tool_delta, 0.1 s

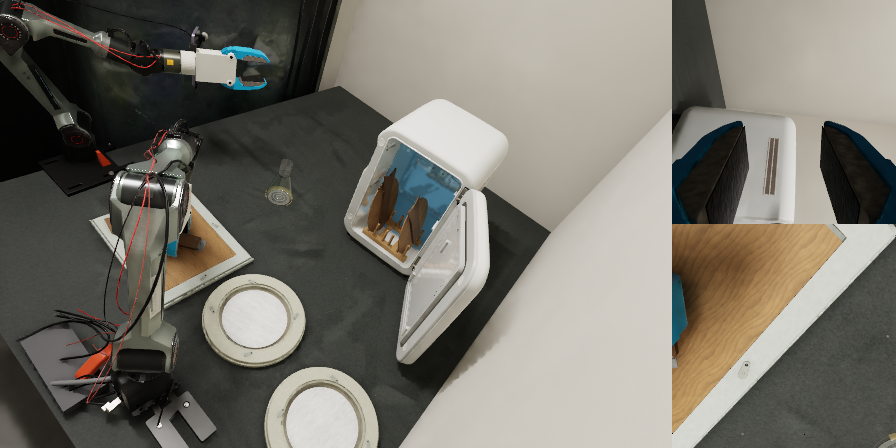R -185 832 671, 0 100 -1, 10 1 100, 68. L -60 541 1083, 95 -2 30, -6 -99 11, 49. Camera 863, 19 69 70, 96 -27 0

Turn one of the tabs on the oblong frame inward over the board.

R495506472490501502500 L500500500500500500501
